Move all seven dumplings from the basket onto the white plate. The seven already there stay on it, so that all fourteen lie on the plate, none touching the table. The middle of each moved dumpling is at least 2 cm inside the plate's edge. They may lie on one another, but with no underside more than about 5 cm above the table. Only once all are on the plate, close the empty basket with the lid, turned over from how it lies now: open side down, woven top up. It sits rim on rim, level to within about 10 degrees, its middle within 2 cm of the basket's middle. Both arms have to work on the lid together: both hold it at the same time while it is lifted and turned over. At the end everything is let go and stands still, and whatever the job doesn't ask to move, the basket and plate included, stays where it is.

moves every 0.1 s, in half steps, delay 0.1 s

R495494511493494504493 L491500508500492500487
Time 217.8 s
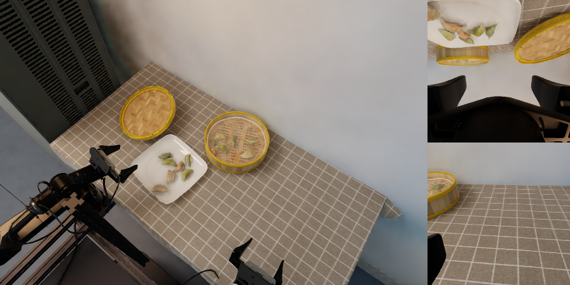C559 R536722295557525578581496441100 L419728377566536566431493572100

R490488521487488509493 L482500517500486500487
R485480542480480516486 L474498525500478500475
R483472557475476517489 L467498530502472499481
R484472573472474516488 L466498528502472499474
R487472584474474515492 L466498525502472499482
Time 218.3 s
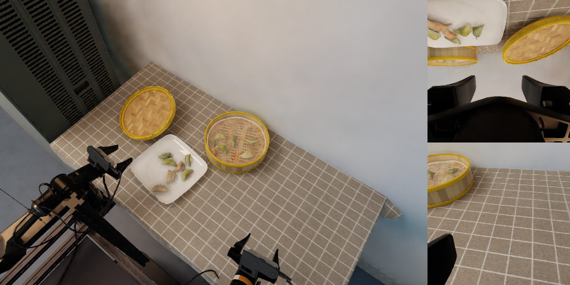C559 R533721302545542579588498452082 L414728381556536574422492562065

R491478569481480511500 L478498517499480498491
R492482570484484508500 L480500513499484498481
R494486577484484508500 L479500512499484498482
R492486588482484510500 L477500513499482498491
R495486564489488505500 L482500510499488498500
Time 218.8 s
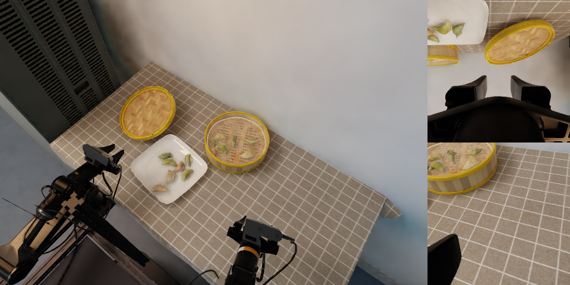C559 R530719319527560575594499466076 L408727385543535583413492549035

R493490565489490505500 L482500510500488500482
R490498572487490506500 L482500510499486498483
R489500584484488506500 L476498511499482498491
R495498564488492503500 L482498510499486498500
R495500564489492502500 L481500508501486497482
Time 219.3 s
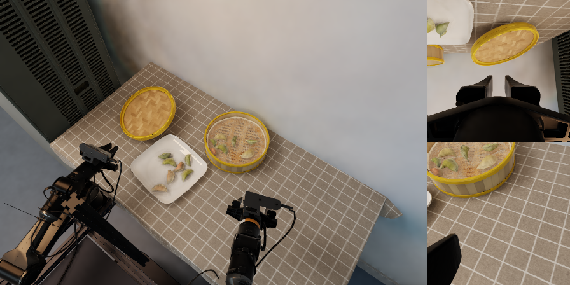C559 R528719333519568571596501474076 L404727388534535588408491539017

R492504570489492502500 L481500508501486497483
R489504584488490503500 L477500508501484497500
R492504563492492503500 L483500507499488498500
R492506563491494501500 L492500503498494497500
R490508572491492501500
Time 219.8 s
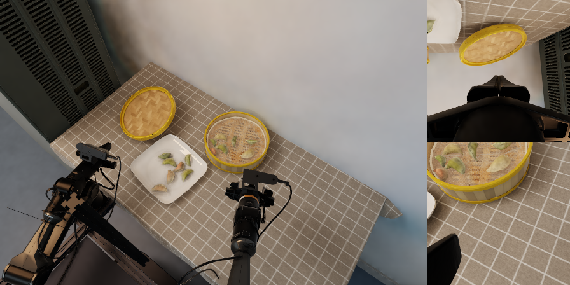C559 R526721346513573567598501479076 L400727389526534590405491531000

R489508584491492501500
R494506562494494502500
R491508562494494502500
R489510570494494502500
R487512584493492500500
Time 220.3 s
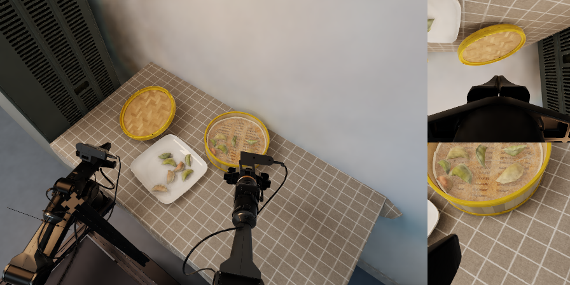C559 R525723361510577563599502483076 L400727389526534590405492530000

R489508563494494499500
R489510563496494501500
R486512569497494499500
R487514577497494499500
R488510561497494499500
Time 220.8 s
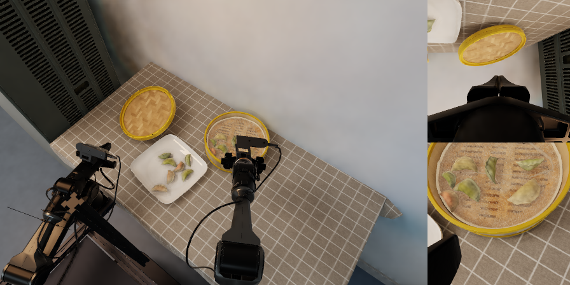C559 R522726376507579561599501487076 L400727389526535590405493530000

R491510552
R491510544499496498500
R490510543
R490508536499496498500
R494506531
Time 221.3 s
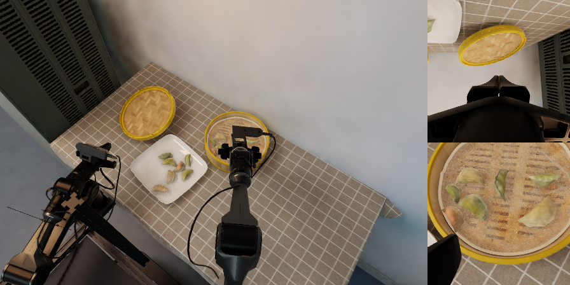C559 R519729385505580560599501490076 L400727389526535590405493530000

R497504524
R499502520
R499502520
R499502520499498498500
R499502520
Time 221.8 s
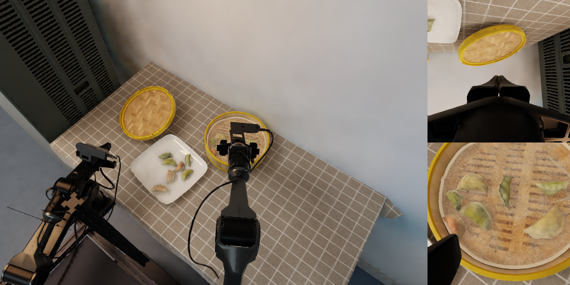C559 R518731389505580560600501491076 L400727389526535590405493530000

R500500514
R498498508
R499498506
R501498504
R502496503
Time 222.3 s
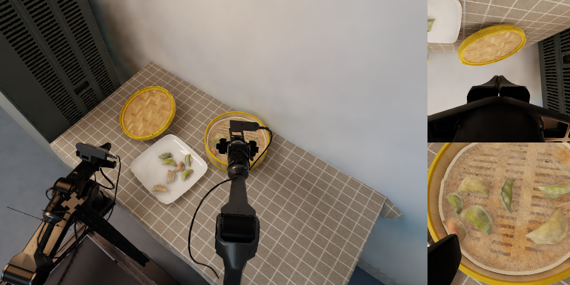C559 R518731391504581559600501491076 L400727389526535590405493530000

R502496503
R502496503
hold
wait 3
R499508513498502501495
R499514527498504501495
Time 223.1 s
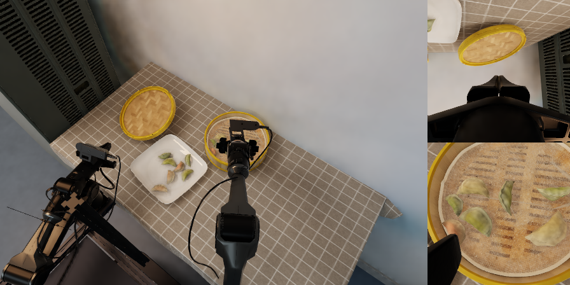C559 R518731391505580559600501491075 L400727389526535590405493530000

R497526546497508502492
R496536555497510502492
R497544560497512502492
R499548559497514502492
R498552554494514502492
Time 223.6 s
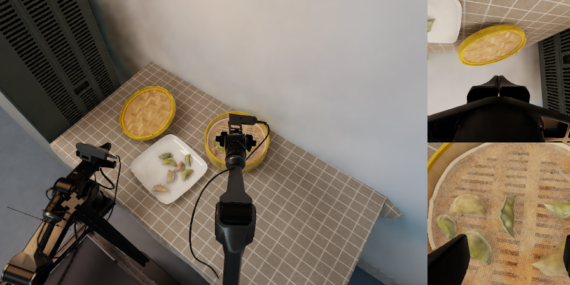C559 R518738402508582557599501486062 L400727389526535590405493530000

R497554550496512501492
R499556537496508501492
R499554527496504501492
R499546520497502502492
R501526512498500501492
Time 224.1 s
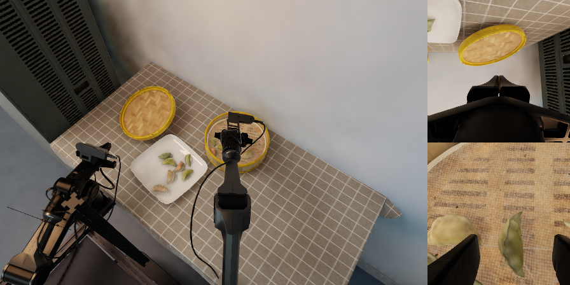C559 R518750410511584554598500480048 L400727389526535590405493530000

R499520506498500501492
R498518504498500501492
R499518503498500501495
R499520503
R498518501
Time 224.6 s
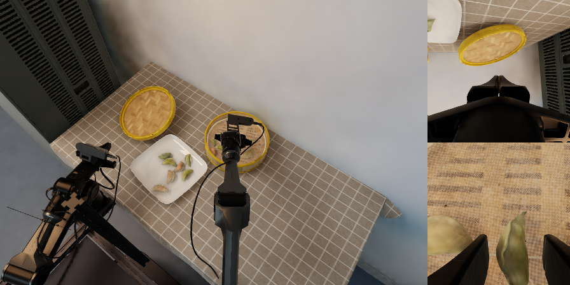C559 R518755411511585552598500480036 L400727389526535590405493530000

R499514503498502501500
R498514504
R499512503
R498508501
R498508501
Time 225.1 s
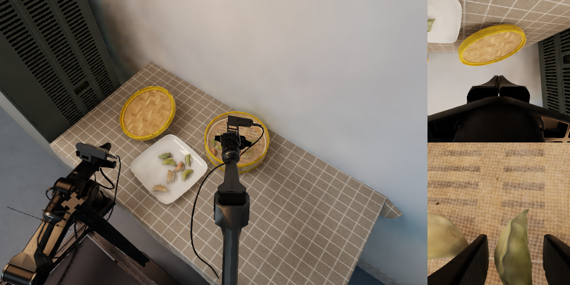C559 R518758412511585551598500479036 L400727389526535590405493530000

R498508501498500501495
R500508500498500501495
R499508498498500501492
R499508496498500501492
R498508497498500501492
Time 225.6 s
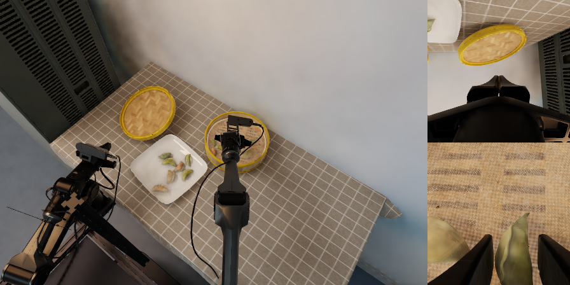C559 R518758412511585552598500479028 L400727389526535590405493530000

R498506497498500501492
R498506497498500501492
R498506497498500501492
R498506497498500501492
R499506496498500501495
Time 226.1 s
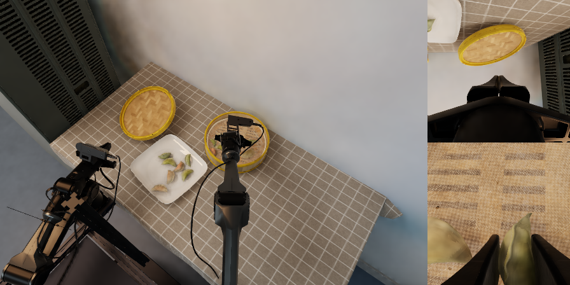C559 R518758412511585552598500479020 L400727389526535590405493530000

R501506497499500498506
R501506497
R499504498
R499504498
R499504498
R499504498
R499504498
R499504498
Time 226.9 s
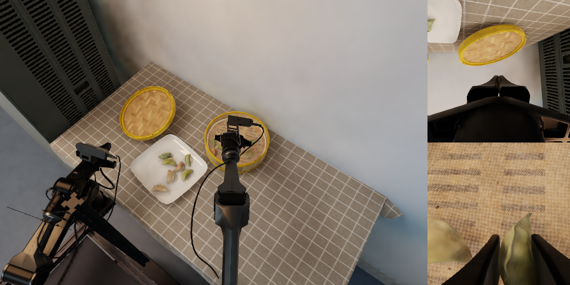C559 R518758412511585552598500479020 L400727389526535590405493530000

R499504498
R499504498
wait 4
R499484498503500501500
R499464498504500499500
R495440496507500500500
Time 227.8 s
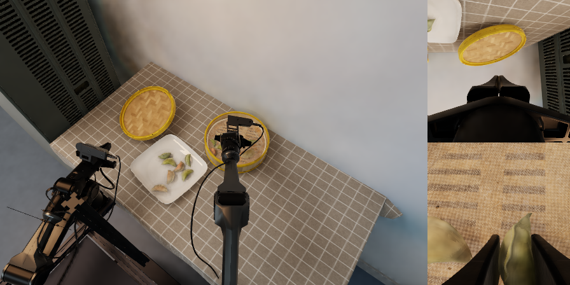C559 R518758412511585552598500479020 L400727389526535590405493530000

R493418497512500499500
R466390489513494501500
R441366487516490502500
R424378484514488503500
R418404483509486503500
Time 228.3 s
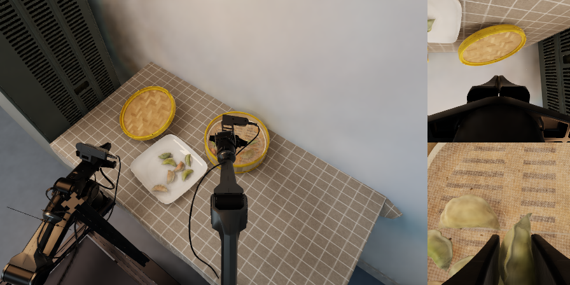C559 R511749407509585551599500483020 L400727389526535590405493530000

R419430480505486504500
R446444488505492504500
R446448488505492504500
R439450485505490504500
R430450482505488504500
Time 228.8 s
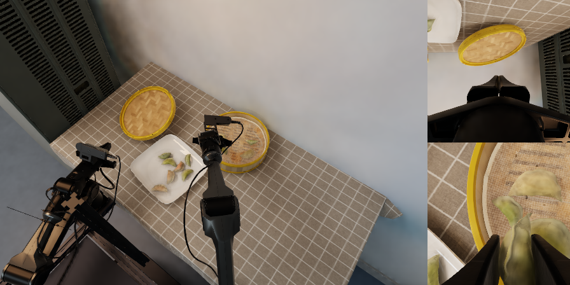C559 R495745401504588548600500492020 L400727389526535590405493530000

R444450489505490504500
R440454490505490504500
R435458486505488504500
R428460483505488504500
R443458490506490506500
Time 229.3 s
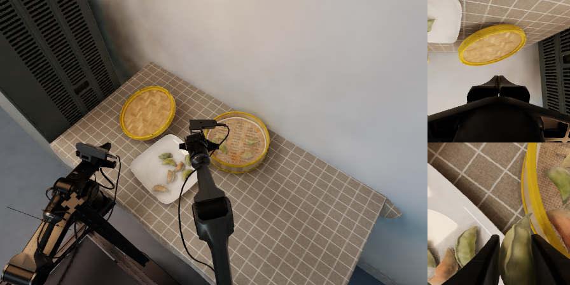C559 R482746395500590543600500501020 L400727389526535590405493530000

R440460490506490506500
R433464487503488505500
R428470483502488503500
R443466490505490504500
R439472493503490505500
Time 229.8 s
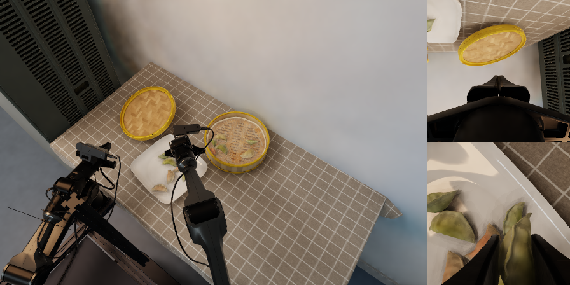C559 R466747388496593538599500511020 L400727389526535590405493530000

R436480490503490505500
R429486488501488504500
R442480496503490505500
R440486497503490505500
R438494498502490503500
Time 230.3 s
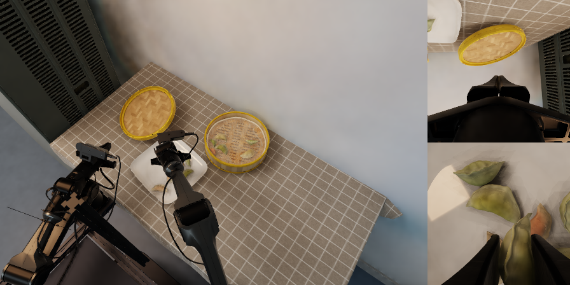C559 R454752382494595532598500519020 L400727389526535590405493530000

R437502496501490504500
R450494500502492503500
R463496506503496505500
R476496514505498504500
R482498520505498504500
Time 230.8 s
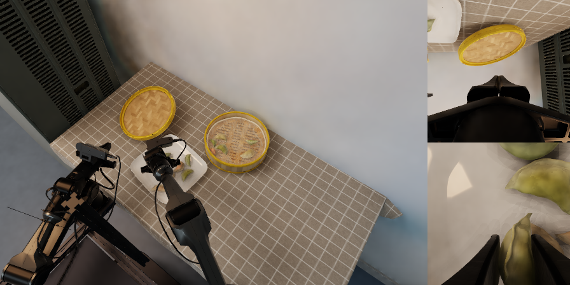C559 R446759378494596526597499525020 L400727389526535590405493530000

R486494522506500506500
R487488521506500506500
R487480521507500507500
R486480522509500506500
R486486522506500506500
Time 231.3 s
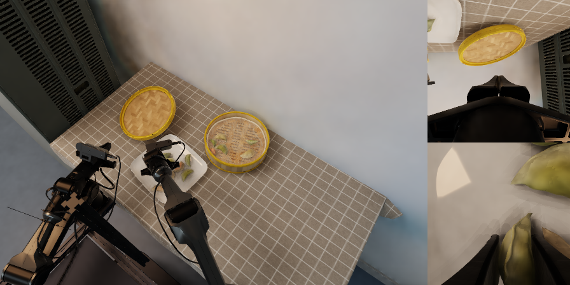C559 R446764377495597523597499526020 L400727389526535590405493530000

R485490520506500506500
R483496518506500506500
R485496517506500506500
R485494517506498506500
R485494517506498506500
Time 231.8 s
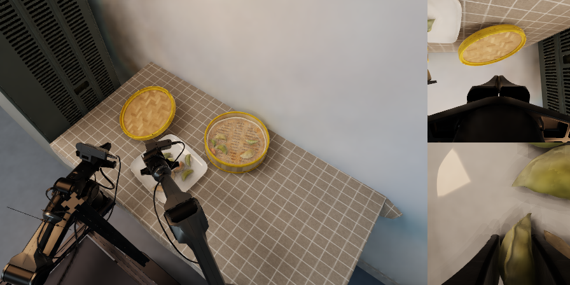C559 R445764378496597523597499525020 L400727389526535590405493530000

R485492517508498504514
R488492518509498506511
R488488518509500506505
R491486516506500506500
R495486511
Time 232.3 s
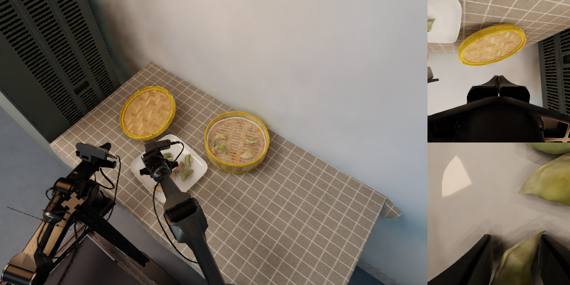C559 R444765379494597524597499526030 L400727389526535590405493530000

R498488508
R499488506
R501490504
R501490504
R501490504
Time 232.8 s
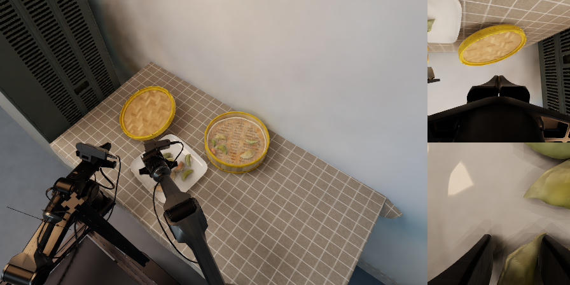C559 R443765379493597525597500526030 L400727389526535590405493530000

R499490503
R499492503
R501494502
R500494500
R500496500
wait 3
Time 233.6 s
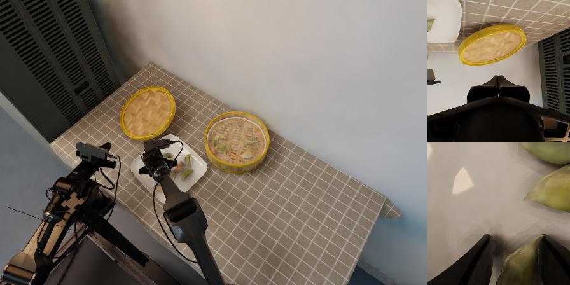C559 R443765380493596525597500526030 L400727389526535590405493530000

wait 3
R502474499503500501500
R503450498507502503500
R528422498508512504520
R553410500508522504520
R574430503504528502510
R591454506502532499500
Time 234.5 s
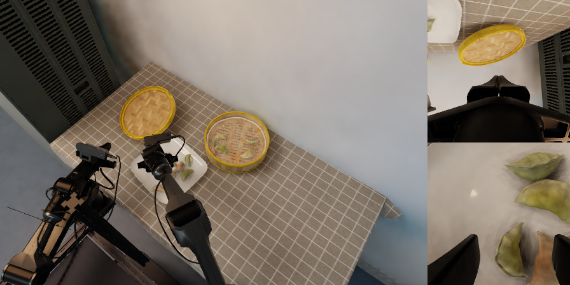C559 R447748381491594532598503519049 L400727389526535590405493530000

R593474505498532497500
R594488504496532498500
R596490503496532498500
R594492504496532498500
R594494504495532496500
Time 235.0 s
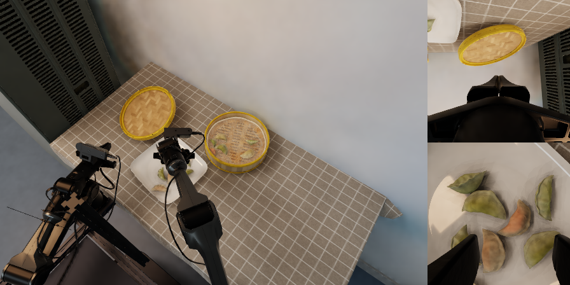C559 R465743383498594534600503498049 L400727389526535590405493530000

R596496503495532496500
R593498502495532496500
R595500501496532498500
R595502501496534498500
R592502501496532498500
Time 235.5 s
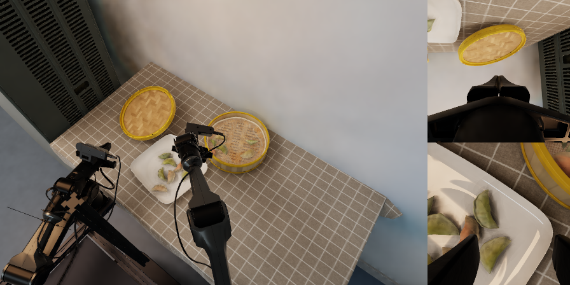C559 R481741384504594533598503479049 L400727389526535590405493530000

R592504501496532498500
R595504501498534497500
R590502502498532497500
R590502502499532498500
R593502502499534498500
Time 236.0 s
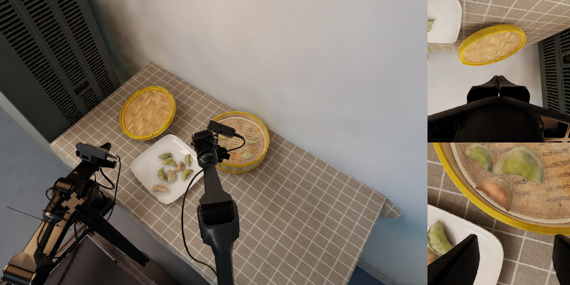C559 R500740386512594531590502457049 L400727389526535590405493530000

R587504504501532497500
R591506506501534497500
R590512505501532497500
R584514503499530498500
R560514500496522498500
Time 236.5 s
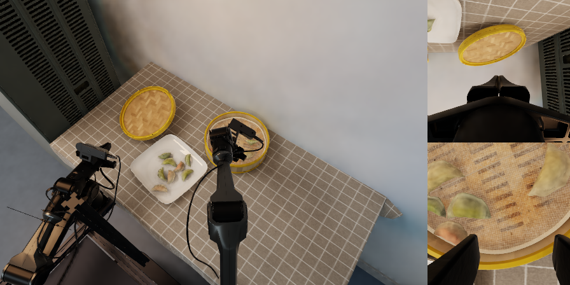C559 R515739387518594530580504440049 L400727389526535590405493530000

R550514500496518498500
R546514500499516498500
R543514500499516498500
R543514500499516498500
R537514501499514498500
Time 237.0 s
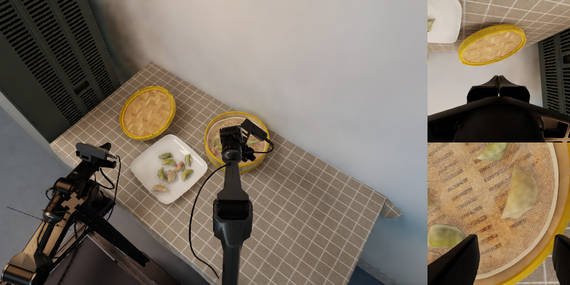C559 R524740388522593528573504432049 L400727389526535590405493530000

R532514500498512497500
R529514500498510497500
R528514498496510498500
R528514498497510499500
R525512498497508499500
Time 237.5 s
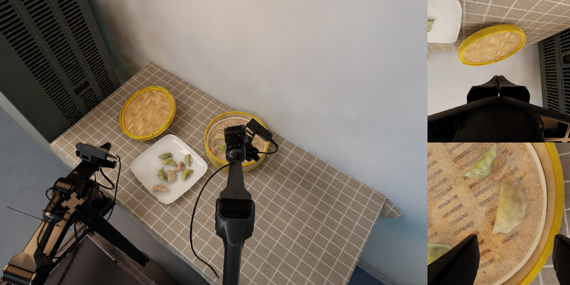C559 R529740389524593528568504427049 L400727389526535590405493530000

R518512495496506498500
R512512497496504498500
R509512496
R509512496
R509512496
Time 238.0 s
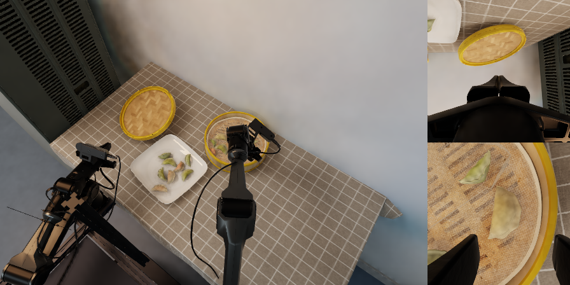C559 R530740389524593528568504426049 L400727389526535590405493530000

R507510496
R505506497
hold
hold
hold
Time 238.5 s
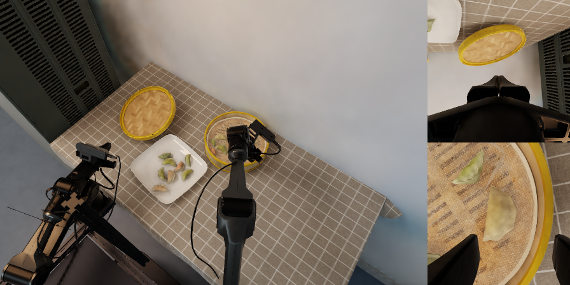C559 R531742388526593526567503426049 L400727389526535590405493530000

hold
R501512512
R504524524
R506542530
R507550529
R507550524
R503530519
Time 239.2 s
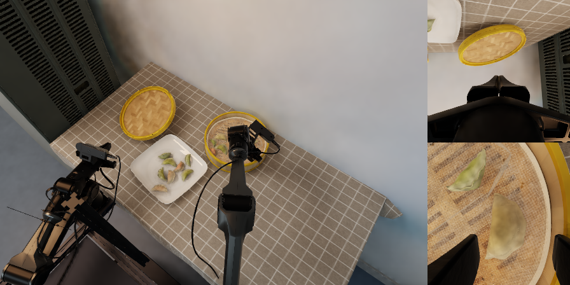C559 R533750392526594524566501425049 L400727389526535590405493530000

R501522516502500499500
R501518512
R499520510500500500500
R498520508
R497518507
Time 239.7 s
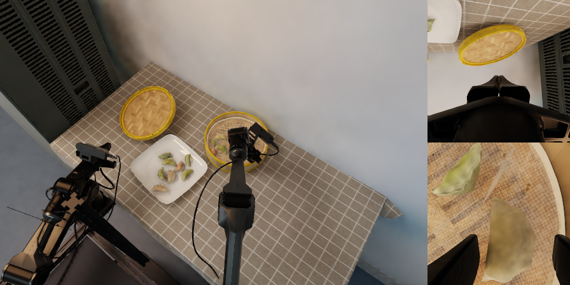C559 R533755394526594523566500425049 L400727389526535590405493530000

R498516504498498501500
R498520504
R498524504
R498518501
R499516498
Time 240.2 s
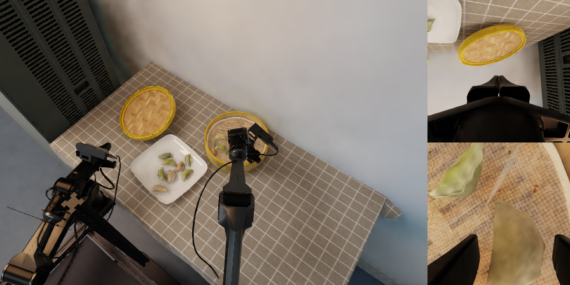C559 R533757395526594524566501425049 L400727389526535590405493530000

R499512498
R499512498497500499495
R498512497496500501495
R498512497496500501492
R498510497498500501492
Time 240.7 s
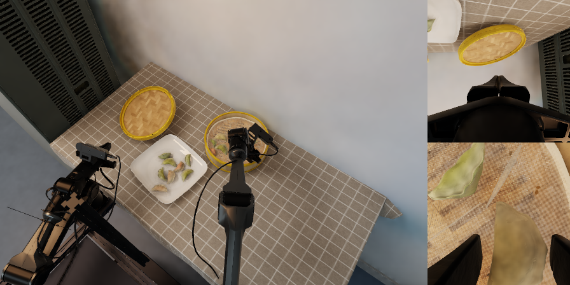C559 R533757395526594523566500425044 L400727389526535590405493530000

R498510497498500501492
R498508497498500501492
R496508498498498501492
R496506498498498501492
R497506499498500501492
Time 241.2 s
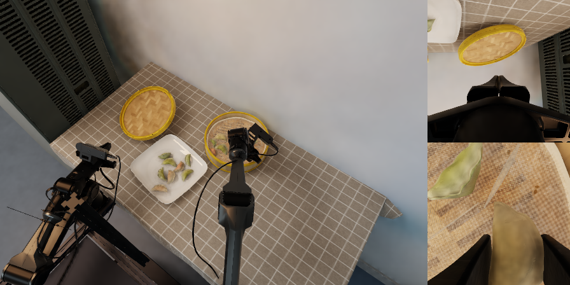C559 R533758395526594523566500425031 L400727389526535590405493530000

R497506499498500501495
R497506499500500500495
R497504499500500500506
R497504499
R499504498
R499504498
R497504499
R497504499
R499504498
R499504498
R496484501503500501500
R492464506507498500500
R482440510512496499500
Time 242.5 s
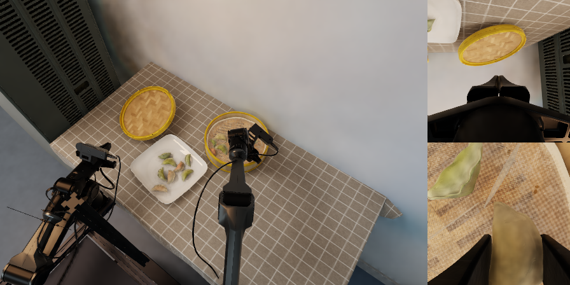C559 R533758395526594523566500425030 L400727389526535590405493530000

R474414515516494499500
R440392521521482498500
R409378523522470497500
R396398517519466497500
R397424512515466497500
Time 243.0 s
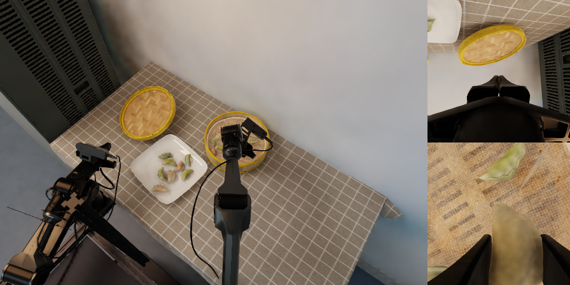C559 R521746397523592532575505434030 L400727389526535590405493530000

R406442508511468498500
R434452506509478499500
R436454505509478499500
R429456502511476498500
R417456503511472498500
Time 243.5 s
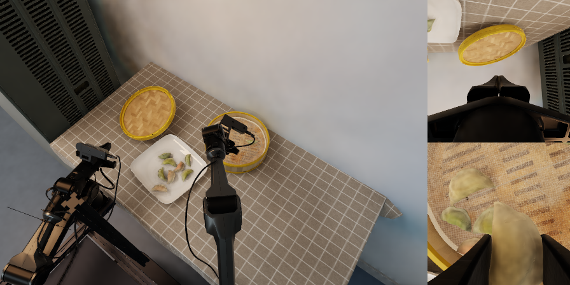C559 R506744396517592536585505447030 L400727389526535590405493530000

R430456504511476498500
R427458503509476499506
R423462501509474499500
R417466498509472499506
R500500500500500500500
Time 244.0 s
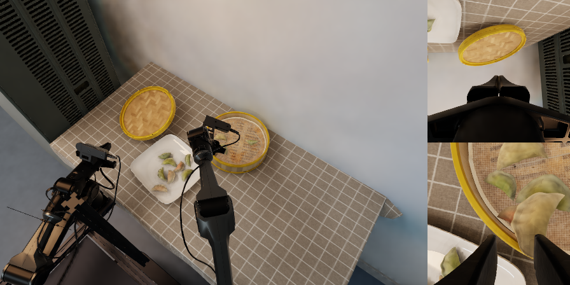C559 R492743395512592538592504461024 L400727389526535590405493530000

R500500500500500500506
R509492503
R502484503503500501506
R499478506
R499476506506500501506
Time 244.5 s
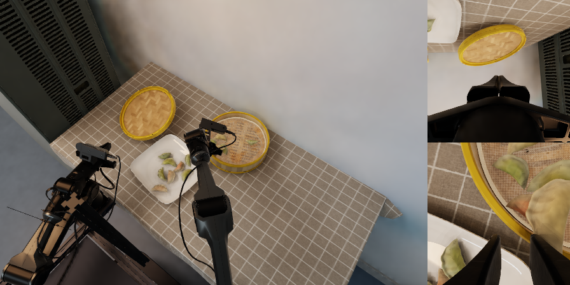C559 R490746394512593536593503463018 L400727389526535590405493530000

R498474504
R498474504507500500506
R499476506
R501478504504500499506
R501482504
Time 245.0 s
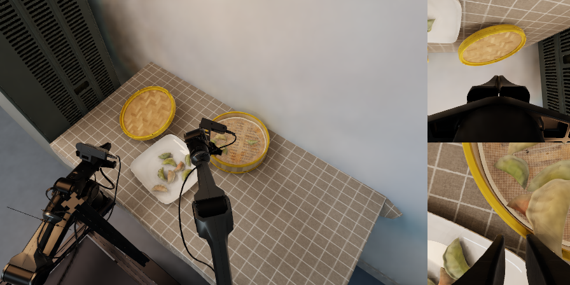C559 R490745394511592537593503463012 L400727389526535590405493530000

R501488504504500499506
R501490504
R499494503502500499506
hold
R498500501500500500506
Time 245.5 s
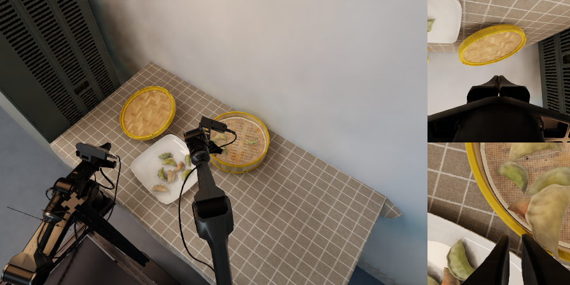C559 R490743394512592538593503464007 L400727389526535590405493530000

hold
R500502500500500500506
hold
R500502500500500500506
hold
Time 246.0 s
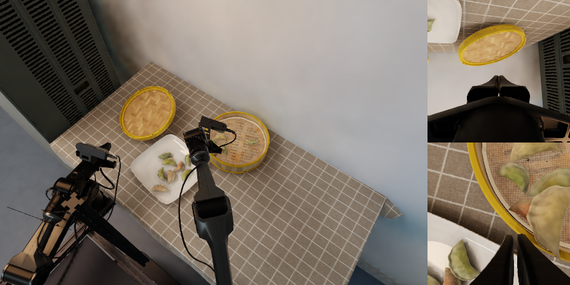C559 R490743394511592538593504464001 L400727389526535590405493530000

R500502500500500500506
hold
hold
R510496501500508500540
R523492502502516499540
